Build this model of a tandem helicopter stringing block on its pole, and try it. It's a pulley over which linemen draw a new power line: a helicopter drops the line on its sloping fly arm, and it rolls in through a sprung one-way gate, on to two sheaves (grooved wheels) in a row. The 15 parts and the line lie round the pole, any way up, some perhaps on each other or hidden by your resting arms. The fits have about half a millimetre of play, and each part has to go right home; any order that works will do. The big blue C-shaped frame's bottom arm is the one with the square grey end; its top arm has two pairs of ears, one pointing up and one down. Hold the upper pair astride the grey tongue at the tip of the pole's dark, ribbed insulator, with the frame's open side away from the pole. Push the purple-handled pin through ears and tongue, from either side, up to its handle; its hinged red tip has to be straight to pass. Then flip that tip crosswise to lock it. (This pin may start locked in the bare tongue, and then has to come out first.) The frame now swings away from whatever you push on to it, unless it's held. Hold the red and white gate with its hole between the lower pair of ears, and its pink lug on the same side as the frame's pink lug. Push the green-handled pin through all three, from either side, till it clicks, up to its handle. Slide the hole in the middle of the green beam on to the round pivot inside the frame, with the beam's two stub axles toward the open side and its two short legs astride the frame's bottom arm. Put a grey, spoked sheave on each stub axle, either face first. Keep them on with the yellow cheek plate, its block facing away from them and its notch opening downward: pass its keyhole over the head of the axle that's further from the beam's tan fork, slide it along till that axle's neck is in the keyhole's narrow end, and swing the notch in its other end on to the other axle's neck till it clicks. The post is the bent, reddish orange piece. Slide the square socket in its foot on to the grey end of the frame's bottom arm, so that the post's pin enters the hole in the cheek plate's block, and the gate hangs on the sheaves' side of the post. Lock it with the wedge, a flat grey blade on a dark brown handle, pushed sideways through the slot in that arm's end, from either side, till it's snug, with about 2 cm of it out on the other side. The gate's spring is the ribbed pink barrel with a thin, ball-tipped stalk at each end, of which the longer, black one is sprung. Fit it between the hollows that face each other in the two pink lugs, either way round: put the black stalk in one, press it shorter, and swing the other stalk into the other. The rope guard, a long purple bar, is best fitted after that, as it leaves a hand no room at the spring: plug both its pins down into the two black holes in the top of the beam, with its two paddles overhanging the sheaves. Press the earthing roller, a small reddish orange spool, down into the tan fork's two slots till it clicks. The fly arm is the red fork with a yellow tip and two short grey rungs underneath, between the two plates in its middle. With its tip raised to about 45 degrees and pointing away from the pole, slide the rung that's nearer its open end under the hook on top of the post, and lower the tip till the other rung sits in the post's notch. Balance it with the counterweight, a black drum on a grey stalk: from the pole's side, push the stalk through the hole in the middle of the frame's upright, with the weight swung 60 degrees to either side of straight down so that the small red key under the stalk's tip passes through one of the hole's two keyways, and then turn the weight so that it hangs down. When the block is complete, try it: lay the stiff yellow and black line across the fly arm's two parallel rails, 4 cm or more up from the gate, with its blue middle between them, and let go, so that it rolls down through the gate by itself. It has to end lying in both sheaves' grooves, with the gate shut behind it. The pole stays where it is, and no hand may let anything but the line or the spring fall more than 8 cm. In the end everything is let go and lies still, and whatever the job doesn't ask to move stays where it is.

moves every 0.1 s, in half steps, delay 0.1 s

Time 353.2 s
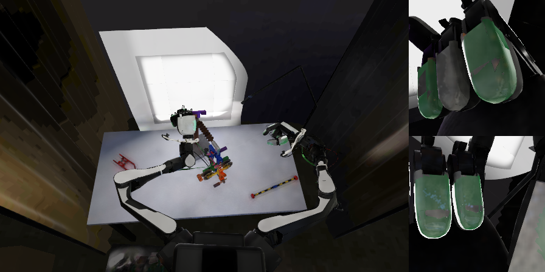C556 R582751420406469486518491402036 L471723434483538591510409540016

L567492494508504510490
L579490493508506510490
L563496495505506507490
L562500493505508507490
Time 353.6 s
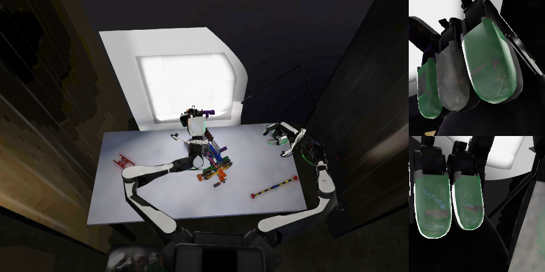C556 R581751419406469486518491402036 L482721433483532593516408535016

L567500489506506508490
L577504487507506510490
L563504491505508507490
L562510487502508506490
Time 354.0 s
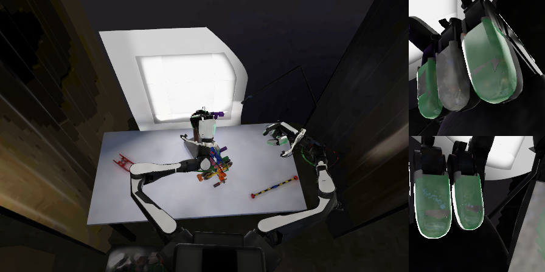C556 R581751419406469486518491402036 L494720431485527595522407530016

L565510484503506507490
L577512481504506509490
L563510484502508506490
L560514483502508506490
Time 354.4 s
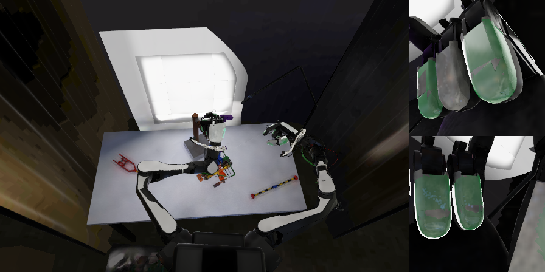C556 R581751419406469486518491402037 L505721428486524596528408527016

L563516480503506507490
L572520476503508507490
L559516480502508506490
L556518479500508506490
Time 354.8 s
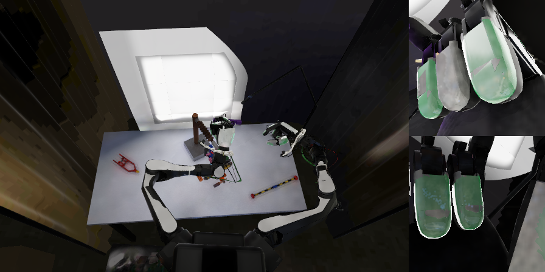C556 R581751419406469486518491402037 L516723424489521597534409524016

L561520474501508508490
L566524472503508507490
L557520476502508506490
L545518479500506504490
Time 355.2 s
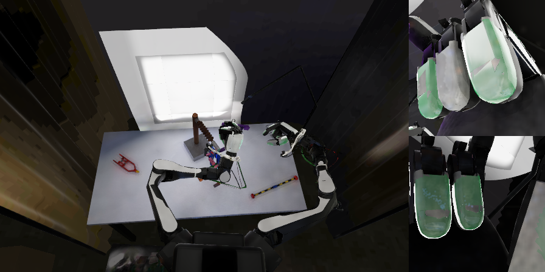C556 R581751419406469486518491402037 L526727420492519598539410521016

L539516479500504504490
L533516482500504504490
L532514484501506502490
L527510487501504502490
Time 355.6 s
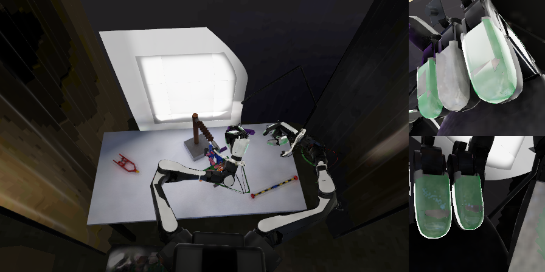C556 R581751419406469486518491402037 L532729417494519598542412519016

L521510489
L518510490501502502490
L516508491
L516508491499502503490
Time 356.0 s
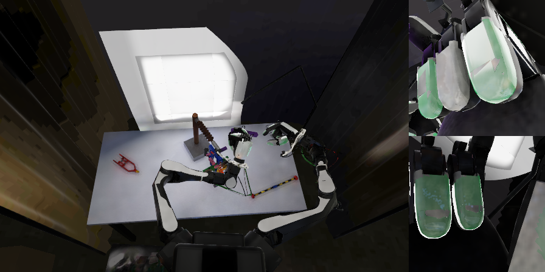C556 R581751419406469486518491402037 L536730415495518598544412518016

L516508491
L512506493
L507506497
L504504498
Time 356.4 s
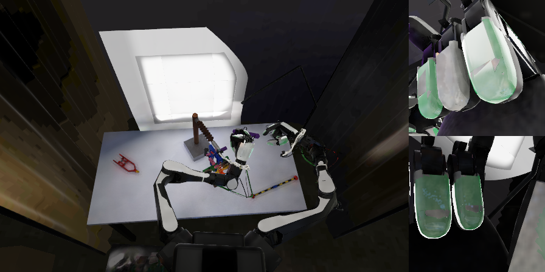C556 R581751419406469486518491402037 L538731414496518598544412518016

L502504499
L502504499
L502504499
hold
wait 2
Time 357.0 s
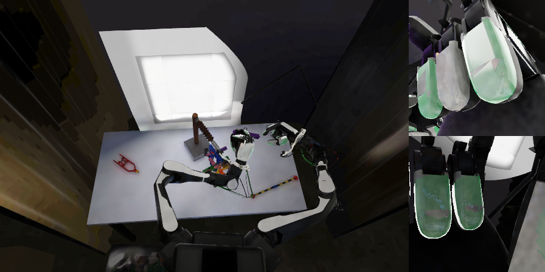C556 R581751419406469486518491402037 L538731414496519598545412518016

hold
R480490500499498498500
R462480498497496497500
R468470502
R469462504508500508500
R472472501
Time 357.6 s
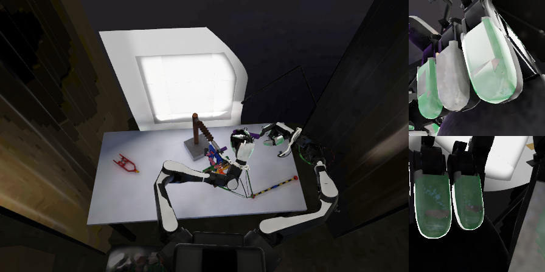C556 R576751418405472484520487403037 L538731414496519598545412518016

R473478498
R475478497
R482482499
R487486499
